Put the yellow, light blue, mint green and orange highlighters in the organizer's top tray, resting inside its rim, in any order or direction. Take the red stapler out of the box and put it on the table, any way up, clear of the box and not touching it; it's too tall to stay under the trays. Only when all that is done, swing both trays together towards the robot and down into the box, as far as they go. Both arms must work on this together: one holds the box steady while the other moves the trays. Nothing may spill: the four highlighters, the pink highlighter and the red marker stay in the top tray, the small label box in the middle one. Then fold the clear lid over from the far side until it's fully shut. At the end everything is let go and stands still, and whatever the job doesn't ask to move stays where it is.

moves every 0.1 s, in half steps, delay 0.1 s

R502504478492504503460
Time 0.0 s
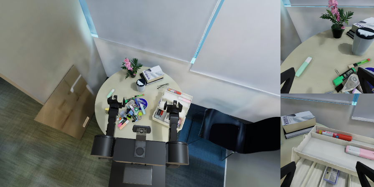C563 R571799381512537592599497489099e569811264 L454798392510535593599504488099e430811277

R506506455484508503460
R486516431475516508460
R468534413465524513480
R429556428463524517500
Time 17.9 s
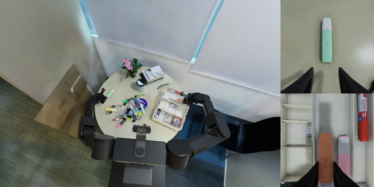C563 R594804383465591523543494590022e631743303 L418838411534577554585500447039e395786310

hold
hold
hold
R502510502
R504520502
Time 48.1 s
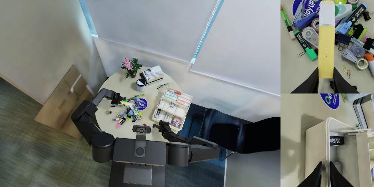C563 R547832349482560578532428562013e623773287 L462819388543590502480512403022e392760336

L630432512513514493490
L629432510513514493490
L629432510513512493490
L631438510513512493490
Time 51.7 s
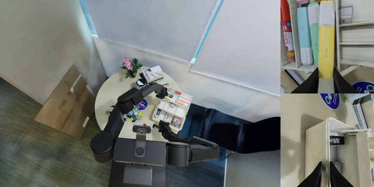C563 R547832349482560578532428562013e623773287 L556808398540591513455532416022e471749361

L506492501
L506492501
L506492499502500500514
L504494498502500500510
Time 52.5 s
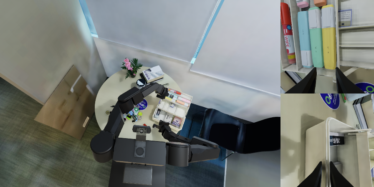C563 R547832349481560578532428562013e623773287 L557807398539591513455531417030e471747362

L505470486488502479490
L504482478481506468491
L488504477477504468495
L488516475475504470500
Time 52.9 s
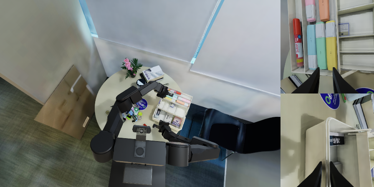C563 R547832349481560578532428562013e623773287 L558800396552585506456532416020e468747363

L493524468478504476500
L494524474485502485500
L495516486491500491500
L493516493
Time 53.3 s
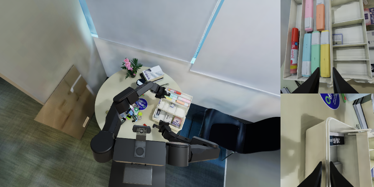C563 R547832349481560578532428562013e623773287 L558801392564577494458529414020e463751362

L493516493
L493516493
L493516493
L493516493
L495514494
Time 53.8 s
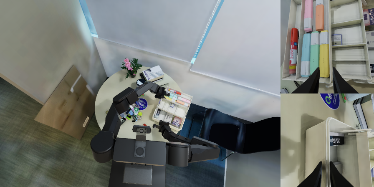C563 R547832349481560578532428562013e623773287 L558802392565576494458529414020e462751362

L498506496
hold
hold
L508512497
L516522495
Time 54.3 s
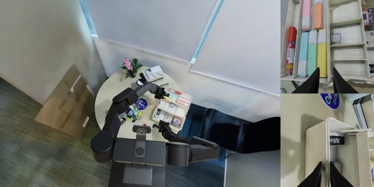C563 R547832349481560578532428562013e623773287 L557802391565575493458528414020e462752362

L520534494
L525540492
L529538489
L525534492
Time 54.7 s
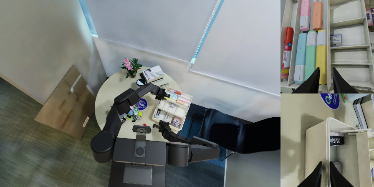C563 R547832349481560578532428562013e623773287 L560807391566575493459529414020e464753361

L512524495500500504495
L504514498500500504495
L502506500500500502490
L502506500500500502493
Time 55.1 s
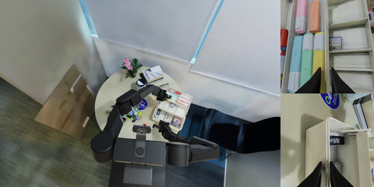C563 R547832349481560578532428562013e623773287 L562810390566575493458529414013e468753361

L502506500
L502506500
L504504498
L504502498
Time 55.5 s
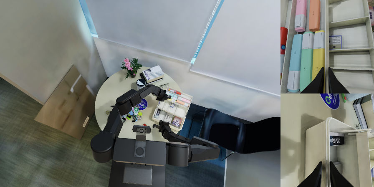C563 R547832349481560578532428562013e623773287 L562810390565576493458528414007e468753361

Le504490502
hold
L498496502
L496496502
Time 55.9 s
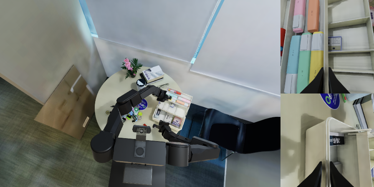C563 R547832349481560578532428562013e623773287 L563812390565575494459528414007e469753361

L498496502
hold
L495498494496500502500
L493496491494500503500
L490488475490500503500
L486480461486500505500
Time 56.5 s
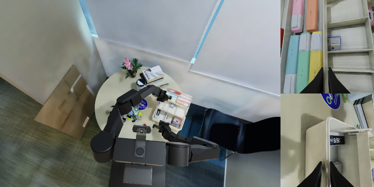C563 R546832348481560578531429563013e623773286 L562811389563578492458525413008e468753361

R503500506 L481474445482504504500
R505500508 L480478432478504502500
R507500509 L479488426478504502492
R507500507 L479494422478504502492
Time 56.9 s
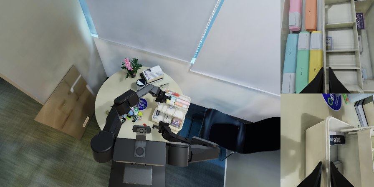C563 R546832348480560577531429563014e623773287 L557806381558580483458511410005e463756360

R507500509 L479504426484504503500
R507500507 L480512430490504501500
R507500509 L480520430492504499500
R507500509 L477526428494504499498e458540482
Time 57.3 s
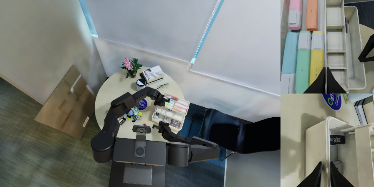C563 R546832348480560577531429563014e623773287 L553805371555580477459503409002e456762359

R507500509 L478534430496504498498e462540479
R507500507 L478542430496506500498
R507500507 L482544437494504501498
R505500508 L485546445
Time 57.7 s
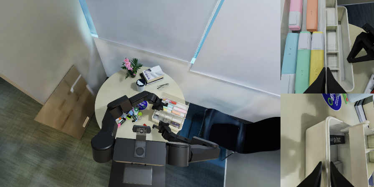C563 R546832348480560577531429563014e623773286 L549807363557579476458502409002e450767356

R500466496502502498505 L488544455
R493432485502500498505 L491538463
R473436464505496506500 L492530475
R448450455509494511500 L492526481
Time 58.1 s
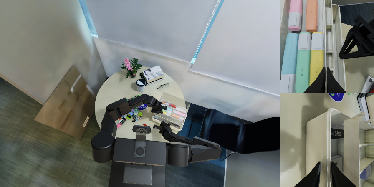C563 R550830346487563577529429564018e624772286 L548810358557578474457502410002e448770354

R452500462503494510500 L492526483
R458526480501494512500 L492526483
R476522520505496510500 L492526483
R491522539505498506500 L492526483
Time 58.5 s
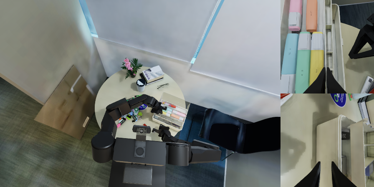C563 R546833340484562577529429564018e623773283 L548810358557578474456502410002e447771354

R500502548505500506500 L492528483
R495482559509498507500 L492528483
R487464551511498509500 L488536477
R483464536509500507500 L483542469
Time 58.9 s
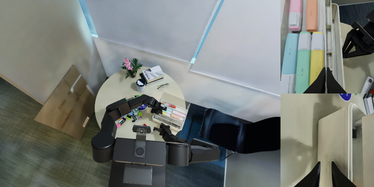C563 R549839344484564575529430566018e623774284 L548811357557578474457502410002e447771353

R483466530509500507500 L481548466
R483466530509500507500e496504502 L481548468
R480466526509498507500 L481546472
R480466522509500507500 L482546476
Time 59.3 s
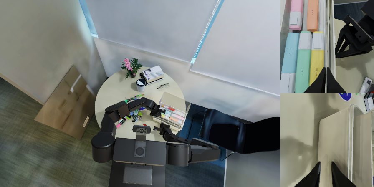C563 R550839345484565575528430566018e623774285 L546817353556578474456501410002e445775351

R477466516509500507500 L482546482
R473464510509500509500 L485544487
R473462512511500509500 L487530493
R473464512509498507500 L490524497
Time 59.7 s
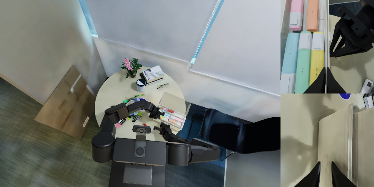C563 R550839345485564575529430565018e623774284 L544822351557578473456502410002e444778349

R473466512509498507500 L489522495
R473466514509498509500 L489524495
R471468515509496509500 L489522495
R471466515507496509500 L489522495
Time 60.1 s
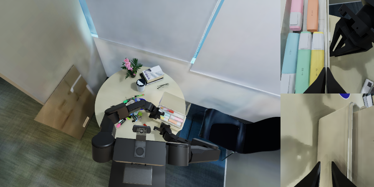C563 R550839345486564576528430565018e623774284 L544822351557578473456502410002e444778349

R473468512507498507500 L489522495
R479476508505498508500 L489522495
R486490503 L489522495
L489522495
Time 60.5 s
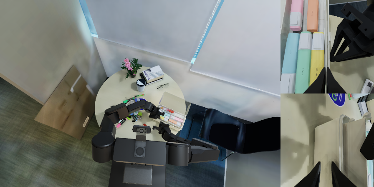C563 R547835346482561577531429563018e622775284 L544822351557578474456502410002e444778349

L489522495
L489522495
L489522495
L489522495
L489522495
R496500478 L494516497498498502514
R492500457 L496508498500500500514
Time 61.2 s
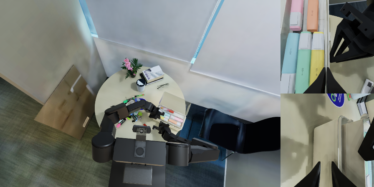C563 R547835346482561577531429563018e623774284 L544822351557578474456502410003e444778349

R521476446492500501500 L492484501500498500512
R552462435480500502500 L487456509
R598430449480502498500 L490426541506498495485
R610418456480504498500 L500406570513500493484
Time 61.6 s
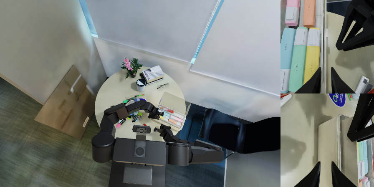C563 R551829338481566573533435568018e627766281 L542822350555579473456499410010e442777349

R606408468480502500500 L516398613523498490495
R605406480480502500500 L529396638529496487500
R600426537482504498508 L530408652531494491500
R590456582480504498508 L530428636525494492500
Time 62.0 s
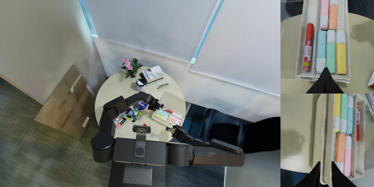C563 R571815331480579558536450579019e639738275 L542808369558580483455514412000e443766356

R576474632488506499505 L522442635523494492500e543436530
R587496643486510495500 L515446641525494492500
R577506646486510497500 L514450637521492492500
R577506646484512497500e482560566 L512452627522494494500
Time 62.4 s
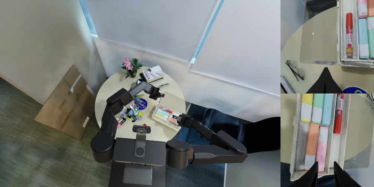C563 R582810350478587545535464586025e639733278 L545801394562579497457531415000e451754362

R583506643482514500500e475558579 L509464596518496496500
R581506645482516502500 L506474568512496499500
R581518641480516500500 L507484533506498499500
R579532635478516500500 L509482515
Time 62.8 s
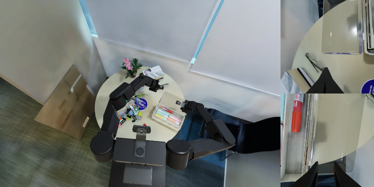C563 R592810376479592533536476590025e634742295 L545797410563577505459539417000e457743365

R566560612474516500500 L512478505
R563578599474514500500 L512476505
R553572574478514500500 L514476505
R545560552482514500500 L512480505
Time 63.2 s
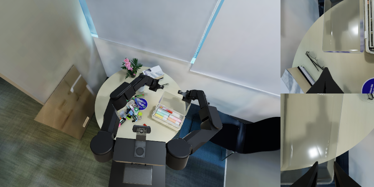C563 R599818397477595522539488591025e622745318 L546797411563578506460539417000e458742365

R536536525488512497500 L508486501
R530518499492510497500 L502496502
R523510490496506498500
R523508492498506496500
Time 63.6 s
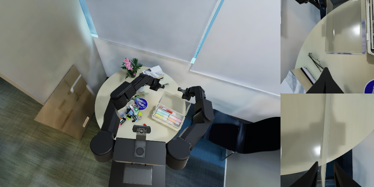C563 R601823403478596518542493591025e613744330 L547795411563577506459540418000e459741366

R519508492
R515506491
R513506491
R513504493
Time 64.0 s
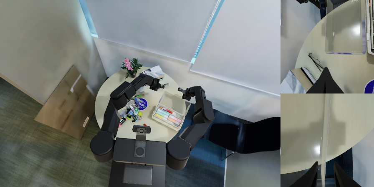C563 R602823403479596517542493590025e613744330 L547795412563577506460540418000e459741366

R512504495
R508504495
R504504496
R502502498
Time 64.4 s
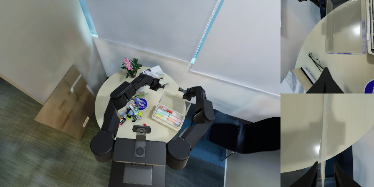C563 R603823403479596518543493590025e613744329 L547795412564577506460540418000e459741366

R502504498
hold
hold
hold
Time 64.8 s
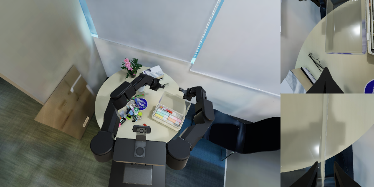C563 R604823403479596518544493590025e613744329 L547795412564577506460540418000e459740366

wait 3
R500516500 L505502506506502497505
R502532500500502500500 L509502511512506495500
R506546497 L507508509514506497500
R496550498498502500500 L509508507514506497500
R486546503498502502500 L506508499508506497500
